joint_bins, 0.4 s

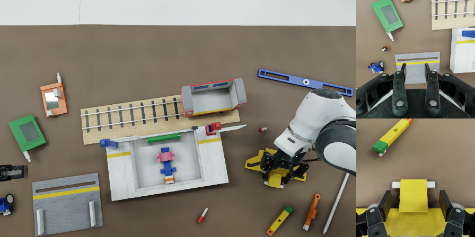R joints 113 -72 -98 -116 -37 80 -122, 377 -326 16, -70 16 -70, 22 97 0, 70. L joints -79 -54 52 -127 39 88 -42, 416 402 259, 0 0 -100, 7 -100 0, 38. Camera 454 15 873, 15 -1 -99, 0 -100 1

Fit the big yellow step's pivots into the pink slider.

128 128 128 128 128 128 129 87 128 128 128 127 128 128 127 110
